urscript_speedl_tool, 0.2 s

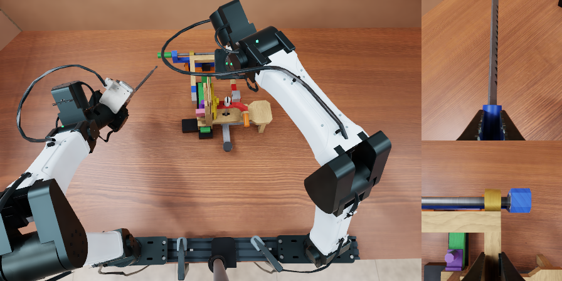R 54 583 392, -7 87 48, 100 4 7, 12. L -249 676 340, 28 66 70, 78 27 -57, 13. Camera 787, 0 95 31, 100 0 0

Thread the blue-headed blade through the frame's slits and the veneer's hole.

speedl(in_tool([0.000, 0.000, 0.000, 0.00, 0.00, 0.00]), a=5) # right
rq_move(255) # right
speedl(in_tool([0.042, 0.015, -0.059, -0.19, 0.19, 0.61]), a=5) # left
rq_move(254) # left
